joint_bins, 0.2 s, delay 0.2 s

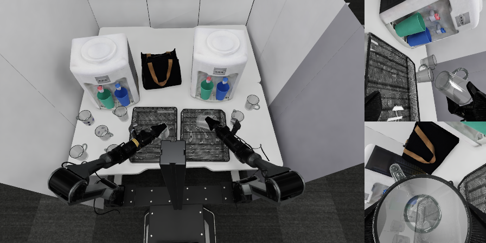R joints 15 70 -14 -26 -41 80, 292 -164 227, 82 53 -23, 5 -47 -88, 71. L joints -29 72 -18 30 -40 -86, 258 82 230, 64 -74 -23, -14 -40 90, 92. Camera -162 -4 1091, 47 -2 -88, -3 -100 1

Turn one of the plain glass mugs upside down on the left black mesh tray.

150 136 126 125 113 153 74 127 129 132 135 109 104 236
